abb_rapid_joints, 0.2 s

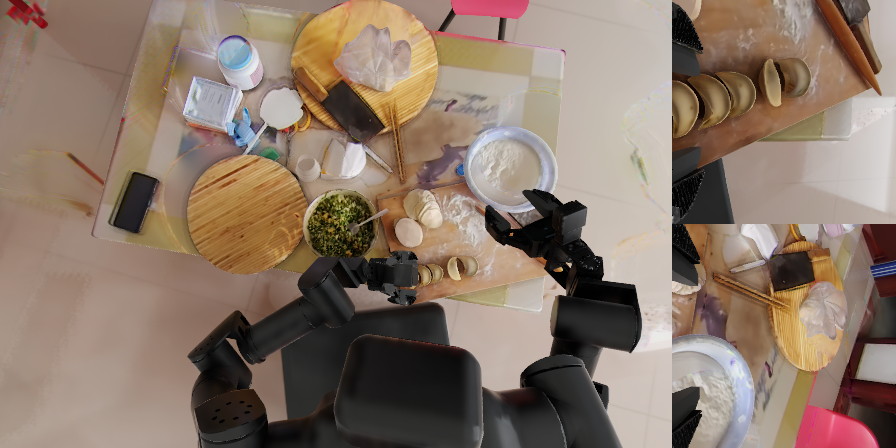R joints 22 -15 -32 -155 -8 74 38, 372 -331 258, 78 21 -58, 26 -97 0, 82. L joints -18 25 -63 -116 -9 43 -49, 213 -140 79, -15 -70 -70, -98 20 1, 61. Camera 221 68 1149, 15 -2 -99, -13 -99 0
T_ROB_R: MoveAbsJ [22.4,-15.0,-32.0,-154.8,-8.5,74.1,38.2], vmax, fine, tool0;
T_ROB_R: g_MoveTo 82.4;
T_ROB_L: MoveAbsJ [-18.3,25.0,-63.4,-115.8,-8.5,43.2,-49.5], vmax, fine, tool0;
T_ROB_L: g_MoveTo 60.8;

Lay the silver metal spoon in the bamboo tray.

T_ROB_L: MoveAbsJ [-22.5,22.2,-63.3,-127.1,-11.9,65.8,-50.9], vmax, fine, tool0;
T_ROB_L: g_MoveTo 60.1;
